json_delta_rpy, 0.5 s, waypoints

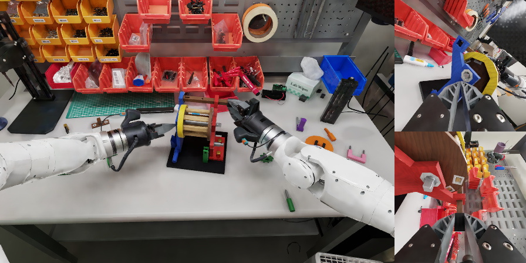R 657 -13 179, 75 66 -3, 3 1 100, 18. L 593 170 121, 58 -80 -16, -59 -55 59, 0. Camera 85 38 672, 67 7 -74, 10 -99 0

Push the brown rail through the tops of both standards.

{"right": {"position": {"x": 1.8, "y": 2.2, "z": 0.0}, "rotation": {"roll": 0.1, "pitch": -0.6, "yaw": 0.5}, "grip": 0.00}, "left": {"rotation": {"roll": 0.7, "pitch": 0.1, "yaw": 0.0}}}
